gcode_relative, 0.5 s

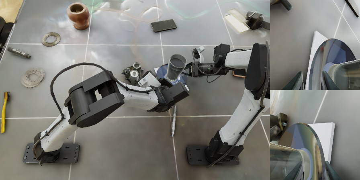R 380 -225 31, 24 83 -50, 40 -56 -73, 25. L 315 -116 31, 84 -7 -54, 40 -60 69, 25. Camera -84 25 720, 46 -4 -89, 1 -100 4

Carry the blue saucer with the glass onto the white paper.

T1 G91 G1 X-8.5 Y-26.5 Z32.4 A-0.3 B-1.0 C0.1 S26.5
T2 G91 G1 X-26.6 Y2.8 Z38.3 A-1.3 B-0.3 C-0.2 S25.6
